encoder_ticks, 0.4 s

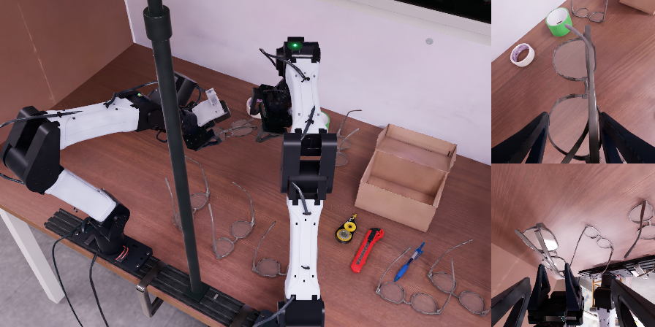R joints 29 124 135 -90 -28 78, 340 40 249, -10 50 -86, -73 -63 -27, 76. L joints -14 64 45 -25 7 27, 317 150 195, 67 -30 -68, -60 -76 -25, 49. Camera -430 -374 1021, 60 35 -72, 50 -87 0
2382,3461,3582,1022,1724,2938,76,1889,2782,2565,1767,2131,2357,49

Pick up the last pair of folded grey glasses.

2383,3424,3514,1074,1785,2895,76,1789,2744,2522,1793,2076,2352,38
